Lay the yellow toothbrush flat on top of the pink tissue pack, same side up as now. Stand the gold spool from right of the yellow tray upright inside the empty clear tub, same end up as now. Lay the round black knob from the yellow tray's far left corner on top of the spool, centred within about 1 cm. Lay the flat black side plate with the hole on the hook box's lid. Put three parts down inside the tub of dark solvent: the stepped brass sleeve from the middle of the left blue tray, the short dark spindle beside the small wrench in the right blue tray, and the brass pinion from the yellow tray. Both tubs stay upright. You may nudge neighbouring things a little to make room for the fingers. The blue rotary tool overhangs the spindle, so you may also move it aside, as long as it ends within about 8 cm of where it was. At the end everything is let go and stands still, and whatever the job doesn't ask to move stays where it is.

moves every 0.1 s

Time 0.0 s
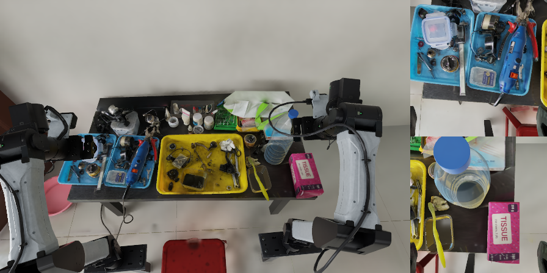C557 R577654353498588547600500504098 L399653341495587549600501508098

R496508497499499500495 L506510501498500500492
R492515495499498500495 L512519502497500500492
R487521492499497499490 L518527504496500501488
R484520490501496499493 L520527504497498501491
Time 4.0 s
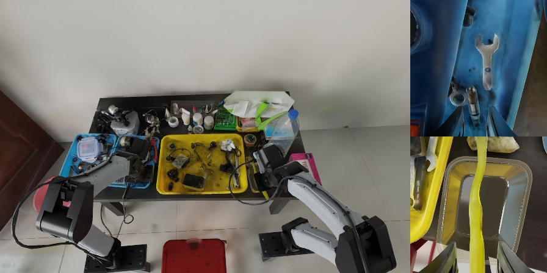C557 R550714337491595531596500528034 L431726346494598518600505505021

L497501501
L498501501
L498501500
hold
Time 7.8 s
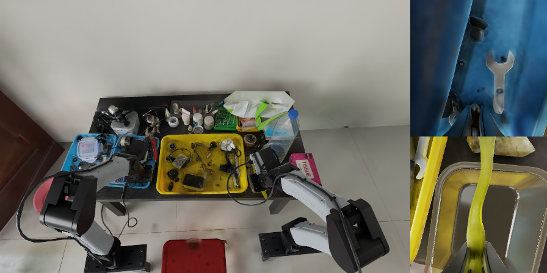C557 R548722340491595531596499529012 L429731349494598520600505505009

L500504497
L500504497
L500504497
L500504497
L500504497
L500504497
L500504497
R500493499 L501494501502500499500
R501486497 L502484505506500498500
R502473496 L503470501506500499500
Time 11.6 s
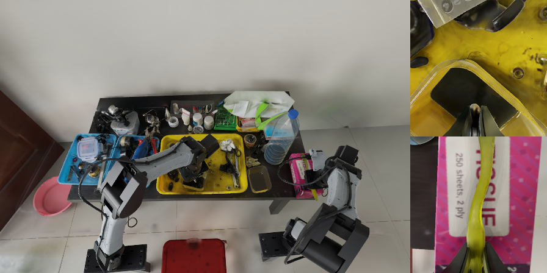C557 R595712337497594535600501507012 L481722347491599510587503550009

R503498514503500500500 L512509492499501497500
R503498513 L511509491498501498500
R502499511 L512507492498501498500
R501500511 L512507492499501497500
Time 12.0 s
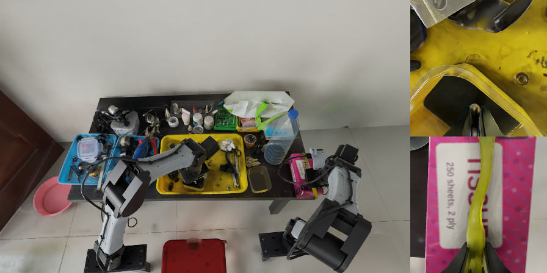C557 R596713339498593536600500507012 L482726347490599510587503550009

R500500510 L512507492499501497500
R499500509 L511506491498501497500
R498500508 L512502492498501497500
R498499507 L512500492498501497500
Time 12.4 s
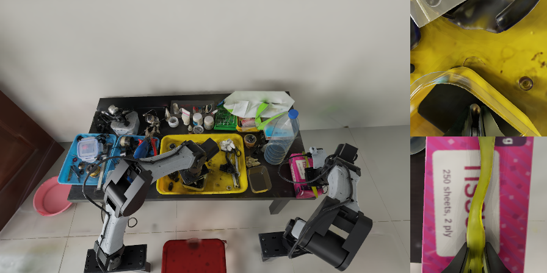C557 R597714340498593537600500507012 L481728347490599510587504550009

R498499505 L512498492499501497500
R498499505 L512498492499501497500
R498499505 L512498492499501497500
R498499505 L512497492499501497500
R498499504 L511497494499501497500
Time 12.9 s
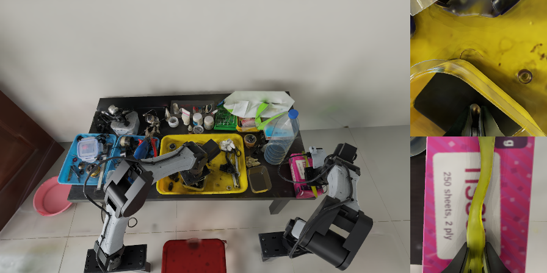C557 R596714341498593537600500506012 L483729346491599509587503549009

R499498504 L508497497
R499498503 L504497500
R500498502 L503497501
R500498502 L503497501
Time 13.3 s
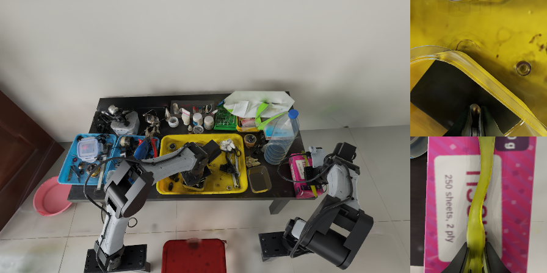C557 R596714341497593537600501506012 L484729345492599508587503549009

R500498501 L502497502
R500498501 L502497502
L502497502
L502497502
L502497502
L502497502
L501497502
L501498501
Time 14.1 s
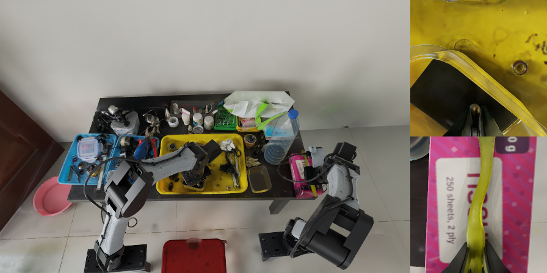C557 R596714342497593537600501506012 L484728345493599508587502549009

hold
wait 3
R501500500500500500518 L500499500500500500514
R501500500500500500518 L500499500500500500512
R500500499500500500511 L500499500500500500507
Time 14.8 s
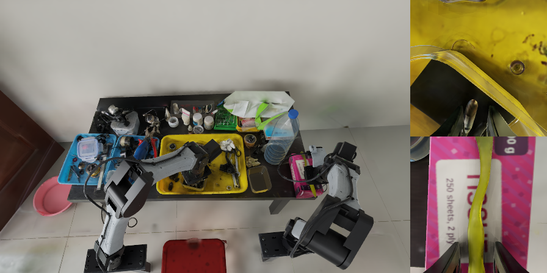C557 R596714342497593537600501506029 L485728345493599509587502549021

hold
hold
hold
R500489501 L501494502
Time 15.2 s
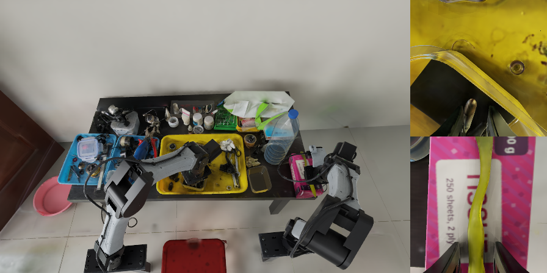C557 R596713342496593537600501506029 L485728346493599509587501549021

R501477502 L503487504
R497470504502501499500 L504477505
R491469504503502498500 L503472504
R477479498503504498500 L502468502
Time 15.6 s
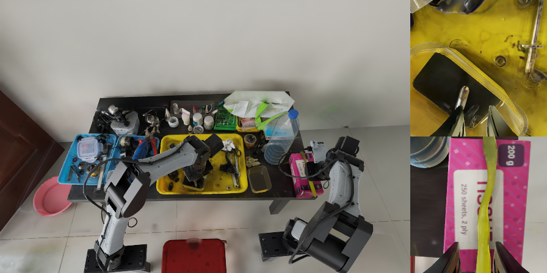C557 R593705342496592538600501508029 L486720347493599509587501549021

R470488494503507498500 L501465502
R466497489503510499500 L497466502500503500500
R464508483500512500500 L495466503501505499500
R464513481498514501500 L489472505500510499500
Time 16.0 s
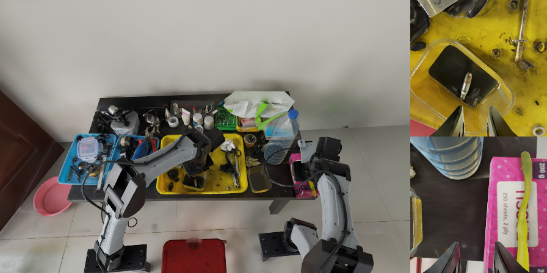C557 R580700342498589546600499507029 L486711347493599508588503546021

R466514482498515500500 L485475506499514498500
R469514484499517500500 L480482508498517498504
R471514487499519499500 L477487510498517499500
R474513494500521498500 L476491508498519499505
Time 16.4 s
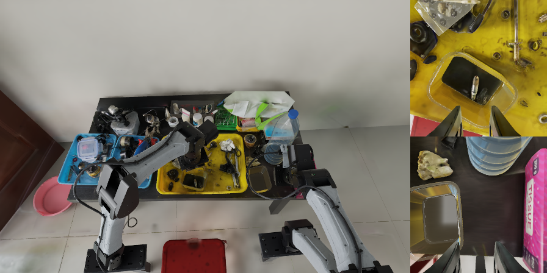C557 R564701338498588548600501503029 L482705350495600509594501533025

R476512500501522497500 L476496505497519500500
R481511510503523496508 L474500503495520501500
R483510520505524496508 L473502503495520501500
R486504529507523496509 L473503502495520501500
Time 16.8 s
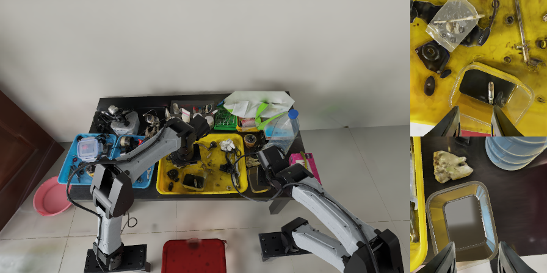C557 R553705340506589546599498490037 L476704352497600507599502515027

R487498536509521497506 L473502501495520501500
R490494541510518497508 L475502502496520501506
R492496542509516497506 L475504502495520500506
R494498542508514496509 L474507502495520500505
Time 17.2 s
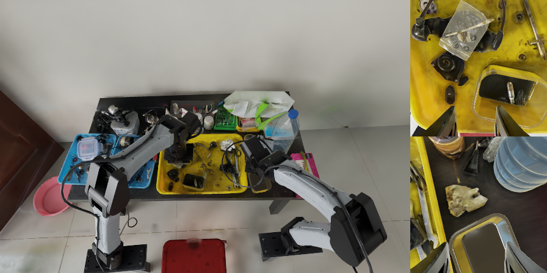C557 R547706353514586550597499475047 L471705354497600504600503497033

R495498542508512496506 L474508502495520500500
R496498543507511496508 L475511502496520500500
R497498543507511496506 L477514502496520499500
R498501543507511496508 L478519501496519499500
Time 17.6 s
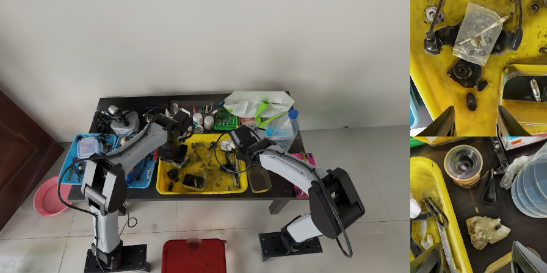C557 R541706366518583553595500468058 L464708356498600501598503479035

R501504543507511496505 L479523501496517499500
R506503530505509496500 L485517498497512499500
R508506526504508496500 L488518497497508500505
R509507526504507496500 L490519496497506500505
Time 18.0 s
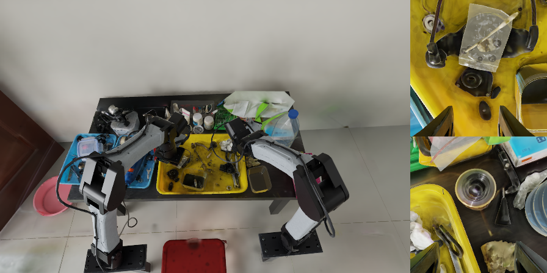C557 R540708374521582554593500463061 L462713357498600501595502468037

R508510527504507496500 L490521496497504500500
R509508518503506495500 L489518495496502500500
R510507514503505496505 L490517495496501500500
R511506514503504496505 L491518495496500500500
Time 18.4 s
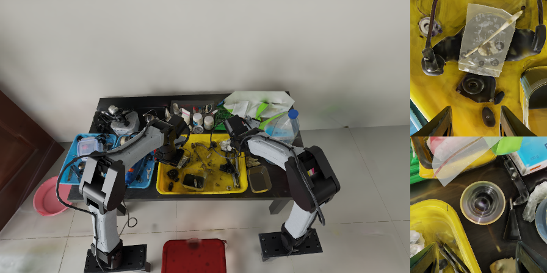C557 R540711381523581555592501460064 L461716357499600501593502464039

R512508514502504496500 L492519495496500500500
R511509511502503496500 L491518494496500501500
R510508510502503496500 L491518494496500501500
R510508509501502496500 L491519494496499501500
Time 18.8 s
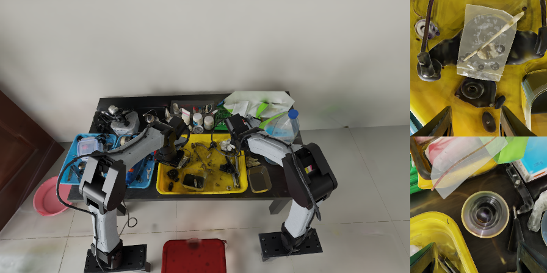C557 R541712384523580556591502459065 L461718357499600502593501464039

R511510508500502495500 L491519494495499501500
R510509508500502495500 L491518494495499501500
R508506507501502496500 L491517494495499501500
R507503506501502496500 L491517494495499501500
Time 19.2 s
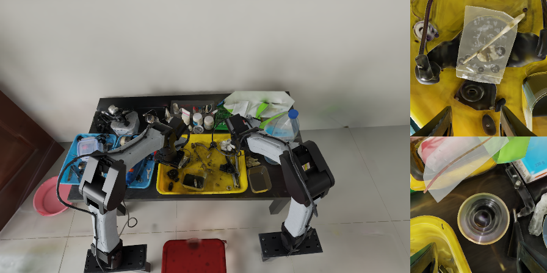C557 R542715385524580555591501459065 L461718357500600503593501464039

R507502505501502496500 L491517494495499501500
R507502504501502496500 L491517493495499501500
R508503504501502496500 L492513494495500501500
R508503503501502496500 L496508497497500501500
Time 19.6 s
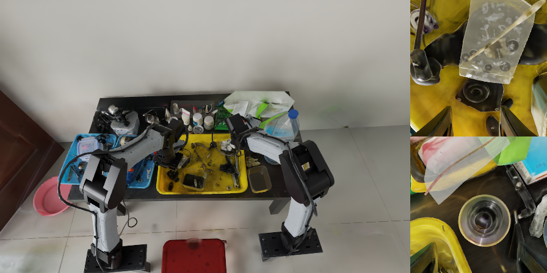C557 R542715385525580555591501458065 L459722356499600499594501465039

R507502503501502497500 L499503499
R505500502501501497500
R503500501
hold
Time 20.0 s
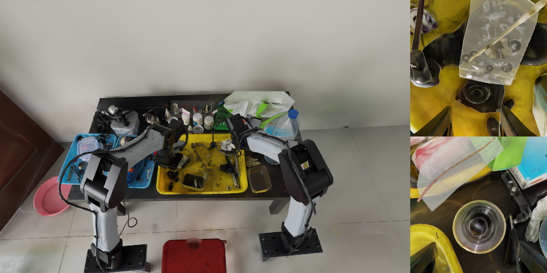C557 R543715386528579555590499457065 L459723356499600498593501464039

hold
hold
hold
R503506503 L498507496
R505510507 L497513494
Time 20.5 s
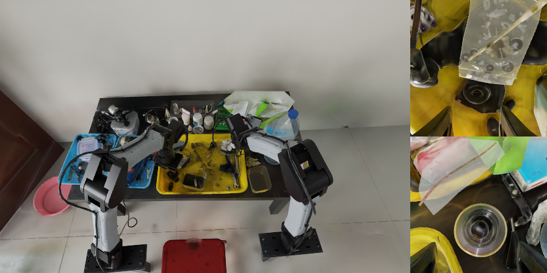C557 R543715387528578557590499457065 L459724355498600498593501464039

R507513507 L496515493
R505511504 L498509496
R502509503 L499507498
R501509503 L501506501
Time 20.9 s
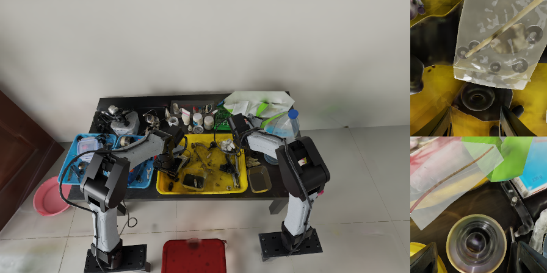C557 R546718390529577556590498456065 L458728353498600497593501464039

R501510503 L501506501
R501510503 L501507501
R500509501 L500507501
R499508501 L500507500
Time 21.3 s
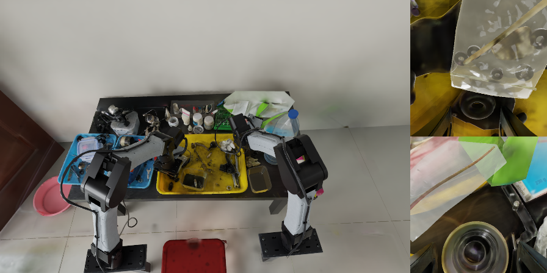C557 R547720391530577556590497456065 L458730353498600497593501464039

R499507502 L501507501
R499506501 L500507501
R498505500498499502500 L500506500
R496504499498499502500 L499506499
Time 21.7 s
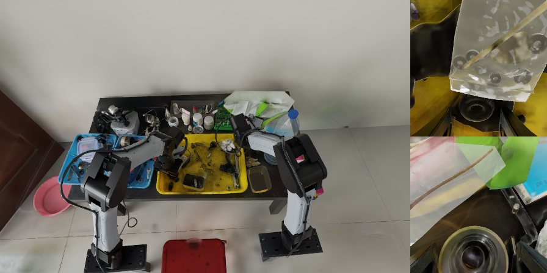C557 R547721392530577556590497456065 L458730354499600498593500464039

R496504499498499502500 L499506499
R496504499498499502500 L499506499
R496504498498499502500 L499506499
R496504498498499502500 L499506499
R496504498498499502500 L499506499
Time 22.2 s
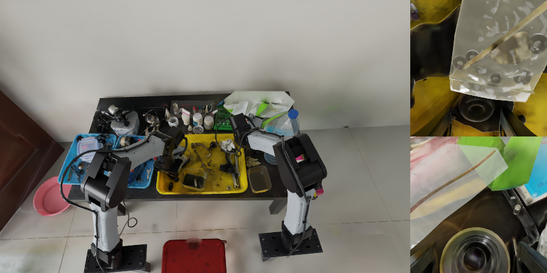C557 R547721392530577556590498456065 L458730354499600498593500464039

R497504498 L499506499
R497503497 L499506499
R498503497 L499506499
R498503498 L499506499
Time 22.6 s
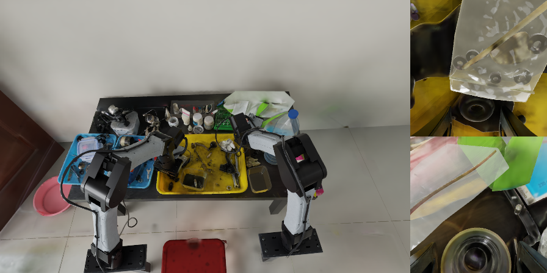C557 R547721392529578556590498456065 L458730354499600498593500464039

R499503498 L499506499
R500503498 L499506499
R500502498 L499506499
R500502498 L499506499
R500502498 L499506499
R500502499 L499506499
R500502499 L499506499
R500502499 L499506499
R500502498 L499506499
R500502499 L499506499
R500502499500499500495 L499506499500500501495
R500502499500499500495 L499506499500500501495
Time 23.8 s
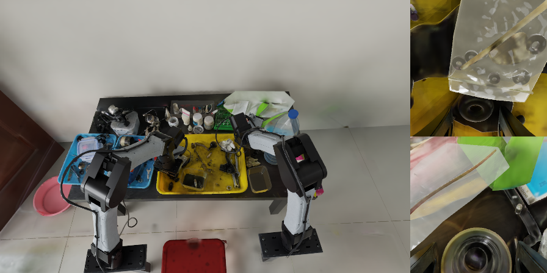C557 R547721392528578556590499456062 L458730354499600498593500464037

R501502498499500500490 L498506499500500501490
R501502498499500499490 L498506498499500501490
R502501498500500499490 L497506498499500501490
R502501499500500499490 L497506497499500502490
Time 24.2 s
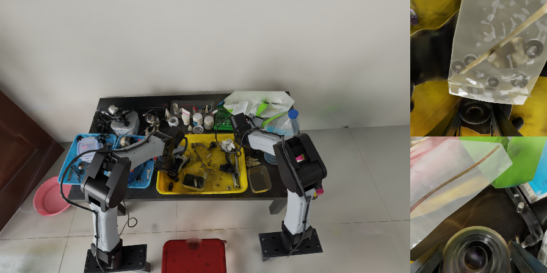C557 R547722392528579555590499456053 L459730354500600499593500464026

R502501499500500499495 L497506497499500502490
R502501498500500499495 L497506497499500502495
R502501498500500499495 L497506497499500502495
R501501498500500500505 L497506497499500502495
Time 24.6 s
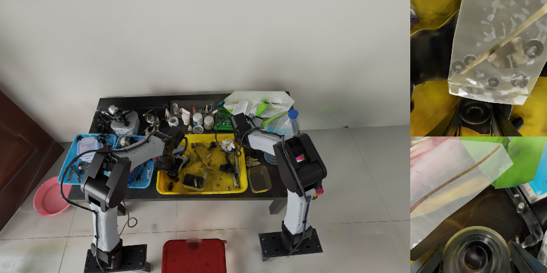C557 R547722392528578555590499457052 L459730354500600499593500464026

R502501498 L497506497499500502505
R502501498 L497506497
R502501498 L497506497
R501501498 L497506497
R501501498 L497506497
R502501498 L497506497
R502501498 L497506497
R502492497 L499495500502500500500
R502484496 L500485503505500498500
R500470495 L500472503505500498500
R498458496 L500458503504500499500
R494448500505501501500 L501442505505500498500
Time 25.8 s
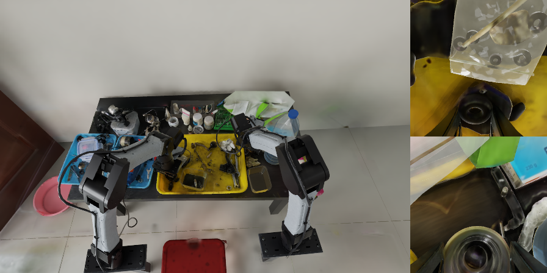C557 R548721386530583547590492458053 L457728352498600495593500464026

R490439506510502502500 L504429512509500496500
R488436505514505503500 L499430514510500496500
R488437500516508504500 L491438511510500496500
R491446492515512503500 L478454509508500497500
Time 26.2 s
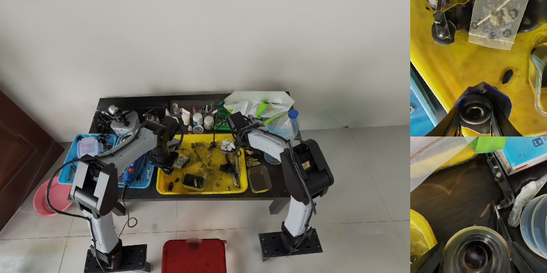C557 R545714380530584544590490458053 L455713352499600497594500465026

R494453488515515502500 L469464507507500498500
R497459486516517502500 L464471506506501498500
R498462484516517502500 L461477502505502499500
R499466480515517503500 L460483498503503499500
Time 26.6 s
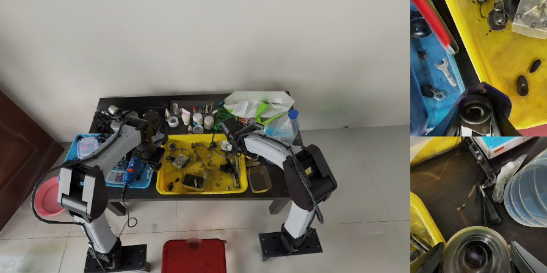C557 R544710372537583542585489448053 L443708354500600500594500467026

R501470477514517503500 L460486496502503500500
R504473477514518502500 L460486496502503500500
R507473477515518502500 L461485496503504500500
R509474478515518502500 L461485496503504500500
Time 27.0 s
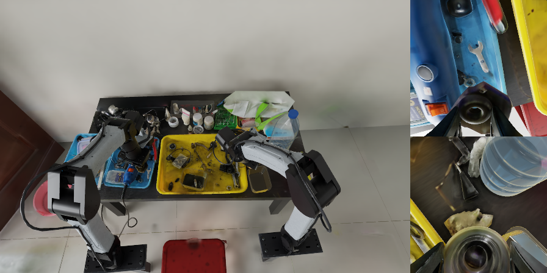C557 R544709360542583537577489437053 L429708353500600498595499467026

R510473479515517502500 L461485496503504500500
R511475480515517501500 L461486496503504500500
R511476480515517501500 L461486496503504500500
R511482481515516502500 L461486495503504500500
